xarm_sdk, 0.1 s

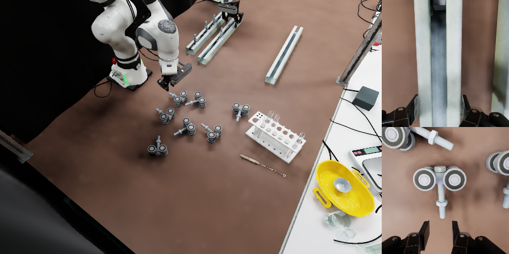R 256 -536 75, -15 2 -99, -12 -99 0, 34. L 249 170 28, 0 1 -100, -100 -1 0, 57. Camera 843 -1145 870, -36 46 -81, 84 54 -7
right.set_servo_cartesian([255.9, -535.8, 75.0, -179.9, 8.9, -6.8])
right.set_gripper_position(358)
left.set_servo_cartesian([249.4, 169.5, 28.4, 179.8, 0.3, -89.5])
left.set_gripper_position(593)

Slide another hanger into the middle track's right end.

right.set_servo_cartesian([255.3, -534.9, 70.7, -179.8, 9.0, -6.7])
right.set_gripper_position(356)
left.set_servo_cartesian([249.4, 169.7, 28.4, 179.9, 0.4, -89.5])
left.set_gripper_position(316)
